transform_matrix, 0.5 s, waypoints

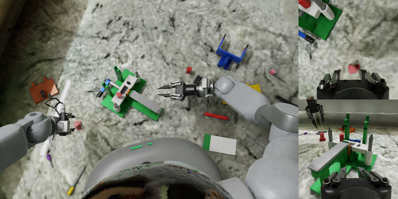R 426 -117 91, 25 88 -41, 96 -27 1, 26. L 361 282 95, 18 -18 -97, -95 21 -21, 44. Camera 115 -5 1261, 24 -5 -97, -20 -98 0
right matrix: 0.103 0.964 0.246 0.426 0.394 -0.266 0.880 -0.117 0.914 0.006 -0.407 0.091; gripper: 0.026
left matrix: -0.239 -0.955 0.176 0.361 -0.961 0.207 -0.185 0.282 0.140 -0.214 -0.967 0.095; gripper: 0.044

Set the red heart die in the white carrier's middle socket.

right matrix: 0.105 0.961 0.257 0.431 0.401 -0.278 0.873 -0.123 0.910 0.012 -0.414 0.091
left matrix: -0.156 -0.984 0.081 0.363 -0.985 0.150 -0.083 0.287 0.069 -0.092 -0.993 0.083; gripper: 0.043
